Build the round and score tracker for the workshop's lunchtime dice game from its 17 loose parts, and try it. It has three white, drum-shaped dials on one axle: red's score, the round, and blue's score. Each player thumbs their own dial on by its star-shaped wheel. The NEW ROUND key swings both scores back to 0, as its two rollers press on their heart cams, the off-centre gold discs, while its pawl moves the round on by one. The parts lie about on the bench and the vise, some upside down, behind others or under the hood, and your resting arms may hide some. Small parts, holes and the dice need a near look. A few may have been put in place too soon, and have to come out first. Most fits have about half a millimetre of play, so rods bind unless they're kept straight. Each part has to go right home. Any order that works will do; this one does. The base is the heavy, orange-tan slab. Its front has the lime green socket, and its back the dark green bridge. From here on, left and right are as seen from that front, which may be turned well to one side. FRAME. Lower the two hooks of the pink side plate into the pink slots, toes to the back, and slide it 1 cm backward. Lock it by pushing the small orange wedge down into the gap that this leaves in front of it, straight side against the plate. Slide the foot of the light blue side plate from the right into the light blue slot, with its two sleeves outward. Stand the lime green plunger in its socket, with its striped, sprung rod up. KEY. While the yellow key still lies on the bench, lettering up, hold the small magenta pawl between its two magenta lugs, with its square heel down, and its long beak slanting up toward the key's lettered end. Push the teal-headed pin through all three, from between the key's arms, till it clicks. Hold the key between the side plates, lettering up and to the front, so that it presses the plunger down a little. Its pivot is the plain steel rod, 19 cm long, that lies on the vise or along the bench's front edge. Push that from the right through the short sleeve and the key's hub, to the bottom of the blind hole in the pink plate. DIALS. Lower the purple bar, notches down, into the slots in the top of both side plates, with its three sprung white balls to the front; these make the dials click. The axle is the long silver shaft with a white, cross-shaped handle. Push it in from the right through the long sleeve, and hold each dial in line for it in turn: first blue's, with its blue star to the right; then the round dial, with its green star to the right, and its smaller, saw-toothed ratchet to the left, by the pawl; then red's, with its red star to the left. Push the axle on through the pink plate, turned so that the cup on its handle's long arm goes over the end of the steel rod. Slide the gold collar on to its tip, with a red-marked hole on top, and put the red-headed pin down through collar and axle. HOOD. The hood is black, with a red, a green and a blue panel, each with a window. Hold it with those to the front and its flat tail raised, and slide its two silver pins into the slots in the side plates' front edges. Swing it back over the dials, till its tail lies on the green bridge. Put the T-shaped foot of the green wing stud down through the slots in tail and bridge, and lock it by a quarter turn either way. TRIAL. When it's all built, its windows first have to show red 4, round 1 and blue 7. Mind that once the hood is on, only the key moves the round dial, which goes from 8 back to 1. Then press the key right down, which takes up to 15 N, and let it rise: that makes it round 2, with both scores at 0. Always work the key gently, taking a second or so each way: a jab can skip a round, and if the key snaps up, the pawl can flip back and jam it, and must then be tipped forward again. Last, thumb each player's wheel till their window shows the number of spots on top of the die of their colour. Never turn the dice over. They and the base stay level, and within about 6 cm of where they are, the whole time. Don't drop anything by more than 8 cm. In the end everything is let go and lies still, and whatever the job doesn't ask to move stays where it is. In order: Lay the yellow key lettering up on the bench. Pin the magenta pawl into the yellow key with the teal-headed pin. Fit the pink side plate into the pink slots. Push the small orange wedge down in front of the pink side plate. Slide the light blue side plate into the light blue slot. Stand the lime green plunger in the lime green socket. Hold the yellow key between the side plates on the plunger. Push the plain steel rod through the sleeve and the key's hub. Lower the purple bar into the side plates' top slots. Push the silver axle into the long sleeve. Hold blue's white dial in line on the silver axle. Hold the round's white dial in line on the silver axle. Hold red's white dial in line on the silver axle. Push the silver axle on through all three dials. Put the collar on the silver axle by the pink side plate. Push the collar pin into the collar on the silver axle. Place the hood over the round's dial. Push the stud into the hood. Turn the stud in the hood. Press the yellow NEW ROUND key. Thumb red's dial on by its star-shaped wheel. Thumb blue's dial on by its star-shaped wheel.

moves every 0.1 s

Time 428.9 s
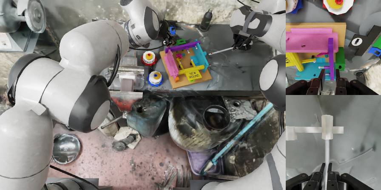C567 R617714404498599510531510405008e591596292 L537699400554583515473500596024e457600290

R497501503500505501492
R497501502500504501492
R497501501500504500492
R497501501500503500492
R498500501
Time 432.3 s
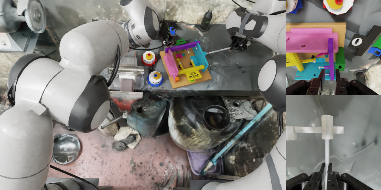C567 R614714404499599510527510404008e590595292 L537699400554583515473500596024e457600290

R496500499
R496499499
R495499498
R495499498
R494500498
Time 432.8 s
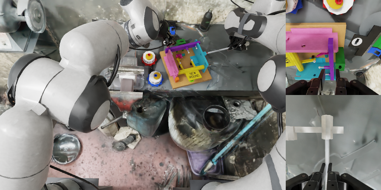C567 R612714404499599510527510404008e589595292 L537699400554583515473500596024e457600290

R494500498
R494500498
R494500498
R495500498
R495500498
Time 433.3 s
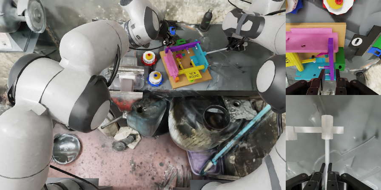C567 R610714403499599510527510404008e588594291 L537699400554583515473500596024e457600290

R495500498
R496500498
R497500499
hold
hold
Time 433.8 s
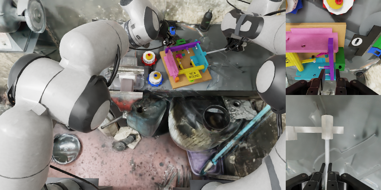C567 R609714403499599510527510404008e588594291 L537699400554583515473500596024e457600290

hold
hold
L499496488502504506540
L498491476505508513540
L496487466507511519540
L493482457508512522538
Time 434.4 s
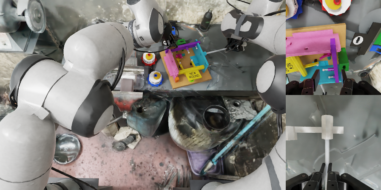C567 R609714403499599511527510404008e588594291 L539698397547587516483492598051e459598287

L488480454507512524528
L483482453507511524519
L479485455507511524509
L477488457507510523500
L477491459508510523500
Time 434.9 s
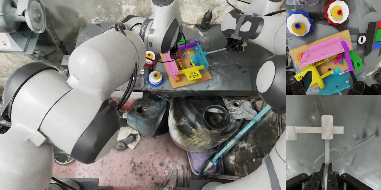C567 R609714403499599511527510404008e588594291 L537693384523595520505479598075e464590275

L477492461508510523500
L478494463508511523500
L479495464508511522500
L480497467508511522500
L480499468508511521500
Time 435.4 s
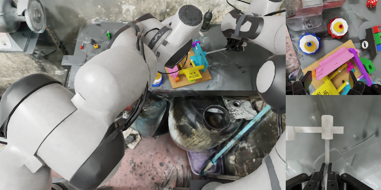C567 R609714403499599511527510404008e588594291 L532693374498596528528473592075e468586266

L480501470508511521500
L481503472509511521500
L482506474509512521500
L483508475509512521500
L484512478509512521500
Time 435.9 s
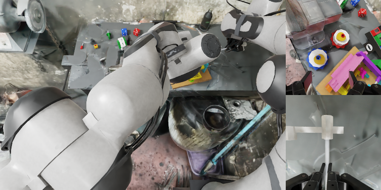C567 R609714403499599511527510404008e588594291 L527696366478589540551475582075e472585258

L485515481509512521500
L487520485509512521500
L489524487509512521500
L490527490510512521500
L492529491510512520500
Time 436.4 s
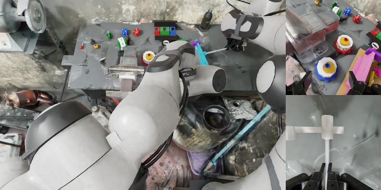C567 R609714403499599511527510404008e588594291 L523704361463576553570485570075e479589253

L493529493510511518500
L495529495509511517500
L496526497508509515500
L497522498507508512500
L499517500507506510500
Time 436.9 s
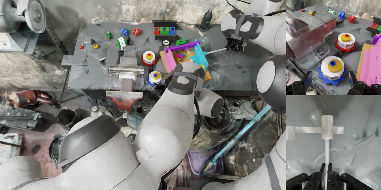C567 R609714403499599511527510404008e588594291 L521715359456563564580496560075e487598249

L501509502505505506500
L502506502505504505500
L502505502505503504500
L502505501504503504500
L503507500504503504500
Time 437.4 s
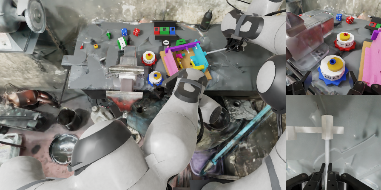C567 R609714403499599510527510404008e588594291 L520719360454557568583500556075e491602248

L503508500504503504500
L503508499504503503500
L503505499504503502500
L502502499504502501500
L502499500503501500500
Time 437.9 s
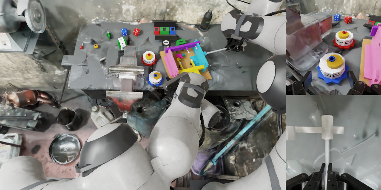C567 R609714403499599510527510404008e588594291 L521722360453554570584503554075e493605248

L502498500
L502497500
L502498499
L501499498
L501500498
